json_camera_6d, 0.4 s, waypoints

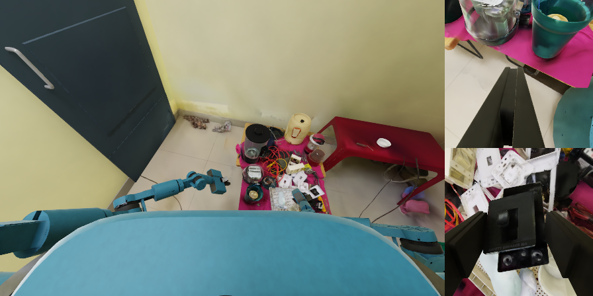R 492 313 942, 37 7 93, 49 83 -26, 48. L 36 233 971, 64 29 71, 27 78 -57, 0. Base. Camera 1095, 0 -60 -80
{"right": {"position": [0.492, 0.313, 0.942], "rotation": [0.790, -0.551, -0.269, 0.491, 0.831, -0.260], "gripper": 0.048}, "left": {"position": [0.036, 0.233, 0.971], "rotation": [0.717, -0.558, -0.419, 0.271, 0.776, -0.570], "gripper": 0.000}, "base": [0.000, 0.000, 0.000]}

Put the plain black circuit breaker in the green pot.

{"right": {"position": [0.369, 0.269, 0.914], "rotation": [0.988, -0.077, -0.132, 0.028, 0.942, -0.336], "gripper": 0.041}, "left": {"position": [0.036, 0.233, 0.971], "rotation": [0.717, -0.557, -0.418, 0.270, 0.776, -0.570], "gripper": 0.000}, "base": [0.000, 0.000, 0.000]}
